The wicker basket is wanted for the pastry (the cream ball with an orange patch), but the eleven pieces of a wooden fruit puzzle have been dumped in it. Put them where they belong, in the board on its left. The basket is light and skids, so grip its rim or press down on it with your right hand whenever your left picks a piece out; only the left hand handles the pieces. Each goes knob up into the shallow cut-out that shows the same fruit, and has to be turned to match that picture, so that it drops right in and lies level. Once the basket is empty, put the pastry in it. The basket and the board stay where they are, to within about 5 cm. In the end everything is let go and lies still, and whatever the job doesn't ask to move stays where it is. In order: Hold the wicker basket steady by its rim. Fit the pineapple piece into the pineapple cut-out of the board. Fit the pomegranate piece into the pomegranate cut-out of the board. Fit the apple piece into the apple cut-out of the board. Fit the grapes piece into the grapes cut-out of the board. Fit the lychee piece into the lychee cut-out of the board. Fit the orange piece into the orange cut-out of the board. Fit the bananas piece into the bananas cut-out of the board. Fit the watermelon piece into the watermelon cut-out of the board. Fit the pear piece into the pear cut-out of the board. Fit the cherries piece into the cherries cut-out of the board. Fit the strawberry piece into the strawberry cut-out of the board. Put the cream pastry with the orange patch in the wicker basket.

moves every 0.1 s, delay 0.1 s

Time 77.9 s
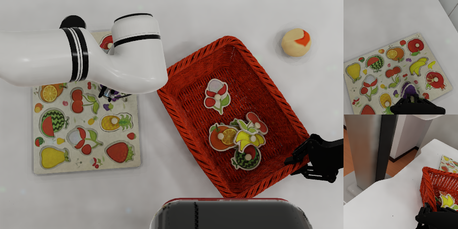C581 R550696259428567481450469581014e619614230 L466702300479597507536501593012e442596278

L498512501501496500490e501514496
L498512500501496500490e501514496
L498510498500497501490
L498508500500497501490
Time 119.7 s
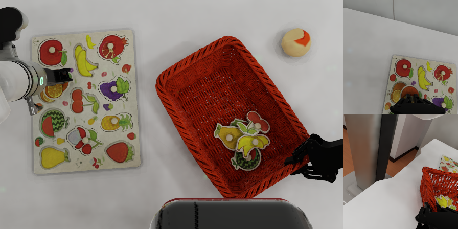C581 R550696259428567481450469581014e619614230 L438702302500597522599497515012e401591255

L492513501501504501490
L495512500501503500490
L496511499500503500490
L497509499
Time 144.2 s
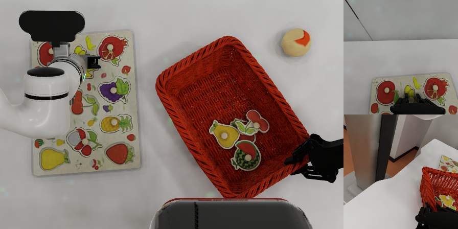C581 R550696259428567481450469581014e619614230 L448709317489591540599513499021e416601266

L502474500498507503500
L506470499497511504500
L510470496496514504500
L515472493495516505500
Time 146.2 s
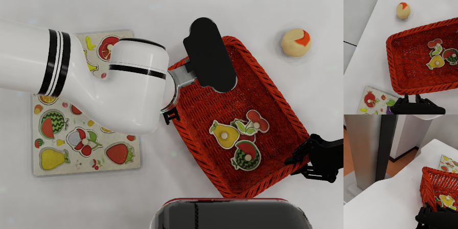C581 R550696259428567481450469581014e619614230 L497683287501599515527514405021e445575280

L532503479495519501500e523513502
L532504479495519500500e522515501
L530506478496518500500
L530506478496518500500
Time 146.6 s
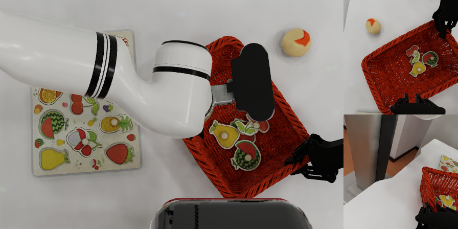C581 R550696259428567481450469581014e619614230 L509685280503600509500509400021e454579280

L531506478496519500500
L530508478496519499500
L531510478496519499500
L528511480497517499500
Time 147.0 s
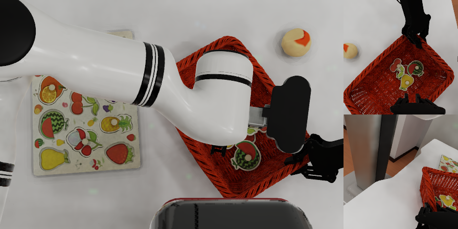C581 R550696259428567481450469581014e619614230 L521688273506600502472504404021e463584279

L524511481497515499500e518520494
L518509485498512499500e513518495
L511512489498507499500
L508512492498505499500
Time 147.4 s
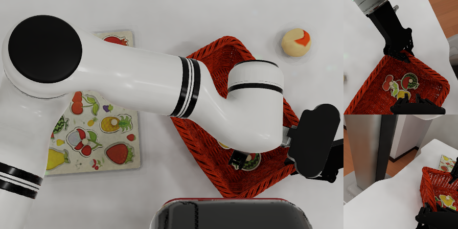C581 R550696259428567481450469581014e619614230 L529692267508600499456502410021e470590277

L507510494499504500500
L505509494499503500500
L505507495
L504506496500502500500
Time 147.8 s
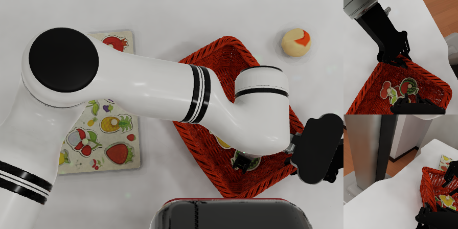C581 R550696259428567481450469581014e619614230 L531695266508600497452502412021e472593276

L504506496500503500500
L504506496499503500500
L504505497499502500500
L502503497
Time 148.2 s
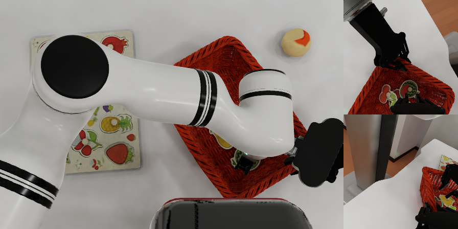C581 R550696259428567481450469581014e619614230 L533698265508600497449501414021e474595275

L501501497
hold
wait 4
L501502499500500499500
L501505499
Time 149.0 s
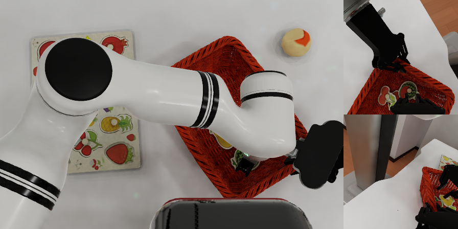C581 R550696259428567481450469581014e619614230 L533698264509600496449501414021e474595274

L500508500501500499500
L500508500
L500507499501500499500
L500507500
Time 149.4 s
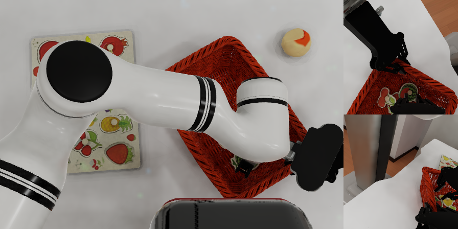C581 R550696259428567481450469581014e619614230 L534701264510599498449503414021e474597274

L500507500
L500508500501500499500
L500508499
L500507499e502499500
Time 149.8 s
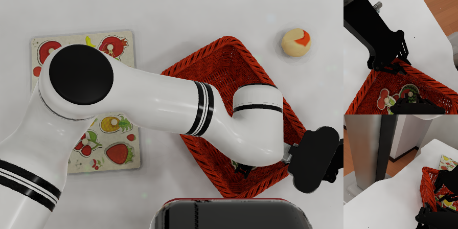C581 R550696259428567481450469581014e619614230 L534704264511599498449505414021e474598274

L501507500e502498499
L502506501501500499500
L501507500
L500507499
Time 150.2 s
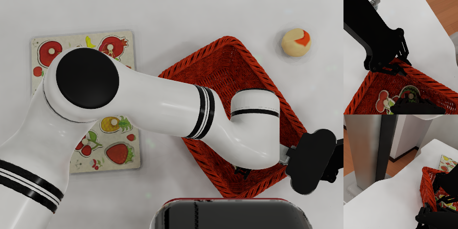C581 R550696259428567481450469581014e619614230 L534706264512599499449506414021e475599273

L500506500
L500506500
L500505501
L500505500
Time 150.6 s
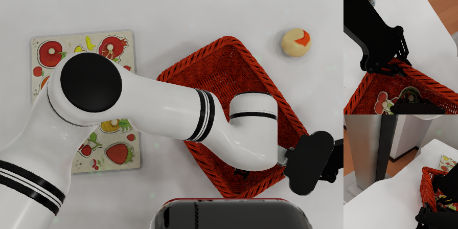C581 R550696259428567481450469581014e619614230 L535708263512599499449506414021e475600273

L500504500500500500493
L499504500500500500493e503497500
L499502501500500500489e503496500
L501499502500500500491
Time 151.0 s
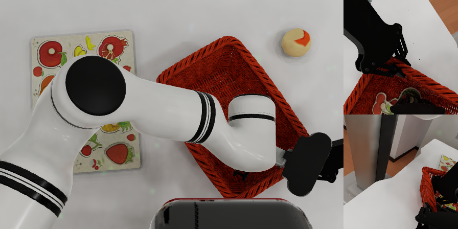C581 R550696259428567481450469581014e619614230 L534710263512599499449505414012e476600272

L501499503500500500492
L500500502500500500495
L499500501500500500495
hold
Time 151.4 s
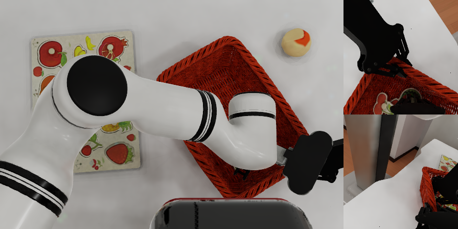C581 R550696259428567481450469581014e619614230 L535710263512599499449505414011e476600272

hold
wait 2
L500498500
L500496500
L500490500
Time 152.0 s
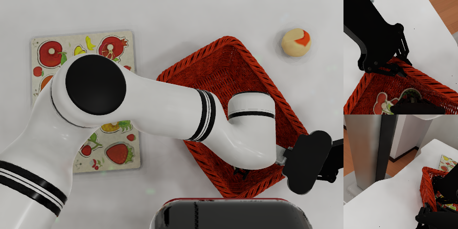C581 R550696259428567481450469581014e619614230 L534709263512599499449505414011e475599273

L501485500
L500481501500497500490
L499478502500494501490
L497475504500490501490
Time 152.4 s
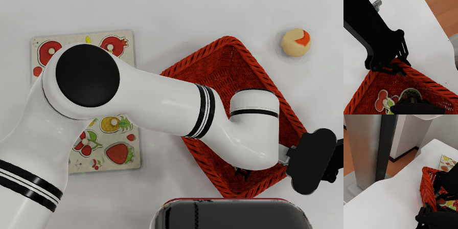C581 R550696259428567481450469581014e619614230 L534702263512599499453504412011e474594274

L495473504500486501490
L489473507500483501490
L485472510500482501490
L480475513500482501490
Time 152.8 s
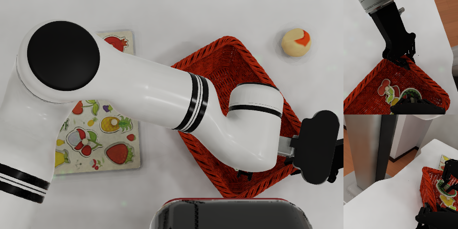C581 R550696259428567481450469581014e619614230 L530692265510599500476502403011e470587277

L478478514500482501490
L474483514499482501490
L473486514499481501490e471492505
L470489514500480501490e470496504
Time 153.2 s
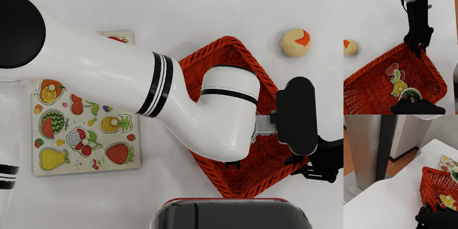C581 R550696259428567481450469581014e619614230 L520685270508600501503501400011e461580280

L470492513500481501490
L469494513500482501490
L469496513500481501490
L468499512500481501490
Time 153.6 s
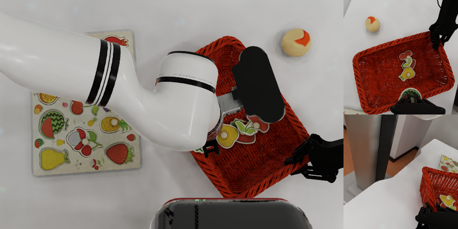C581 R550696259428567481450469581014e619614230 L508682274506600503531501405011e450578280

L468500512500481501490
L468501511500481500490
L468502510500481500490e469503495
L468503509500481501490e471505494
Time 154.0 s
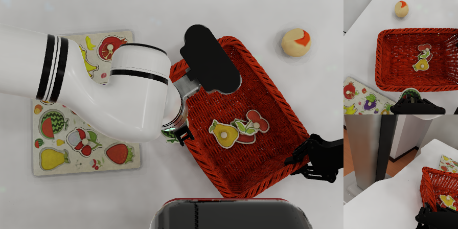C581 R550696259428567481450469581014e619614230 L495683279505600504556501417011e439577279

L468504508500481501490
L468505507500481500490
L467506507501481500490
L467507506501481500490
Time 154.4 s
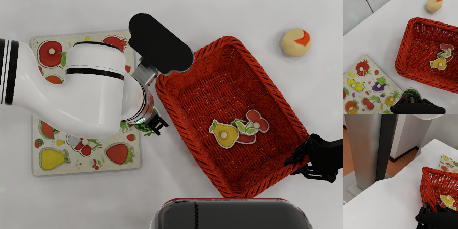C581 R550696259428567481450469581014e619614230 L482685282503600505577501436011e428578276

L468508505500481500490
L468509504500481501490
L468509504501481501490
L469510502501481500490
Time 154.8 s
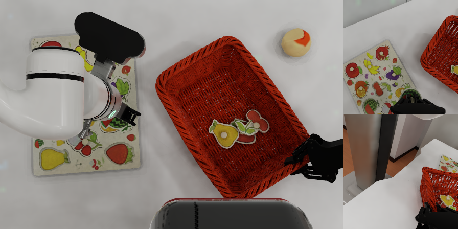C581 R550696259428567481450469581014e619614230 L469688284500600507592502460011e419580272

L468511502501481500490e476510484
L468512501501481500490e477511483
L469513500501481500490
L470513499501481500490
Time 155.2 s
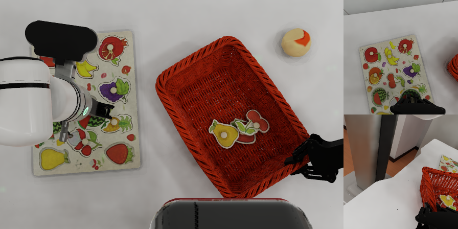C581 R550696259428567481450469581014e619614230 L457693285499600509599503487011e410583266

L470514499501481499490
L470516499501481499490
L470517498501481500490
L473517497501482500490
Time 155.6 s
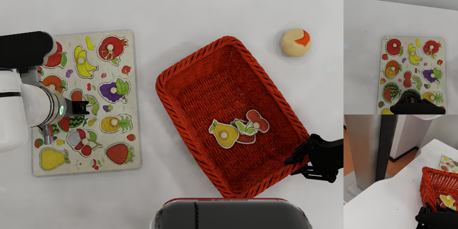C581 R550696259428567481450469581014e619614230 L445699285497599510599502515011e404587260

L477516497501484499490
L484512498500489499490
L490511499500493500490
L493511500501495500490
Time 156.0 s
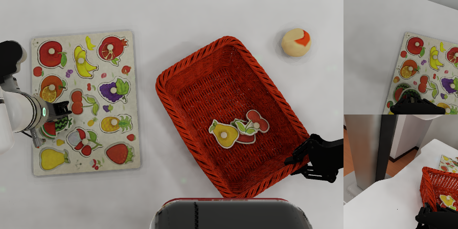C581 R550696259428567481450469581014e619614230 L437704285495599510595501532011e401590255

L496512498500497499490
L496510498500497499490
L497508499
L498507498500498500490
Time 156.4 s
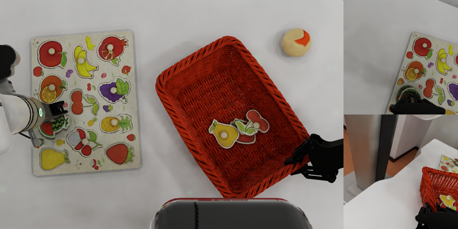C581 R550696259428567481450469581014e619614230 L435708285495599511593501536011e400593254

L498506498
L498506498500499499490
L497507499500498499490
L499504499
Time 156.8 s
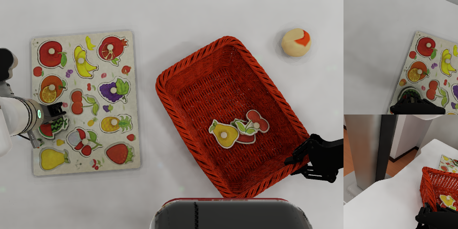C581 R550696259428567481450469581014e619614230 L433710285495599511592500538011e400594253

L501502499
L502501499
L502500499
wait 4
L501501500
hold
L500501500499500499490
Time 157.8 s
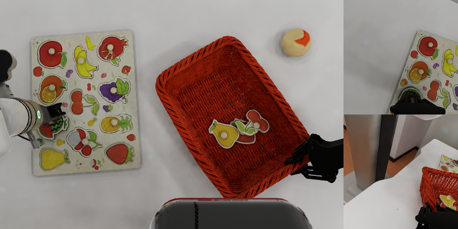C581 R550696259428567481450469581014e619614230 L433711284496599510592500539011e400595253

hold
L499501501
L500501501500500499490
hold
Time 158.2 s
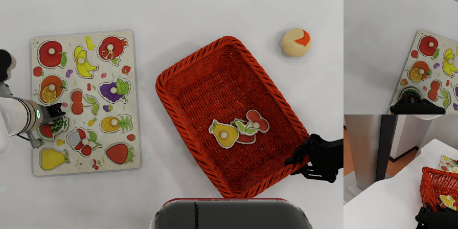C581 R550696259428567481450469581014e619614230 L433711285497599510592499539011e400594253

L500501499499500498490
L499502499
L499502500
hold
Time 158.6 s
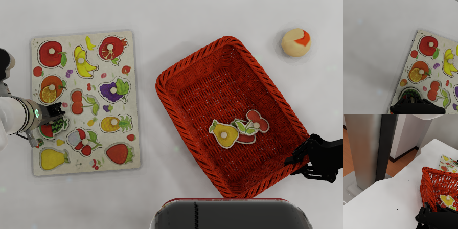C581 R550696259428567481450469581014e619614230 L433711285498600509592499539011e399594252

hold
hold
hold
hold
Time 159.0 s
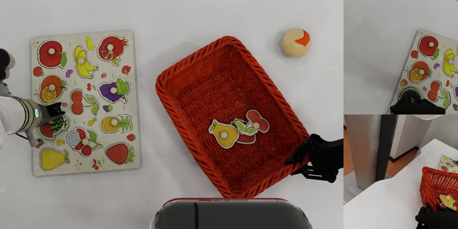C581 R550696259428567481450469581014e619614230 L433711285498600509592498539011e399594252

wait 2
L500501500
hold
L500501500
L500502500
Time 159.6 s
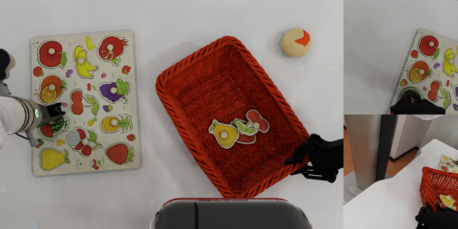C581 R550696259428567481450469581014e619614230 L433712284498600509592498539011e399594252

hold
hold
L500501500
hold
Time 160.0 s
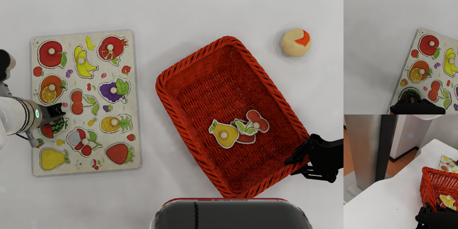C581 R550696259428567481450469581014e619614230 L433712284498600509592498539011e399595252

hold
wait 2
L500501500500500499514
L500501500500500499510
L499500500500500500507
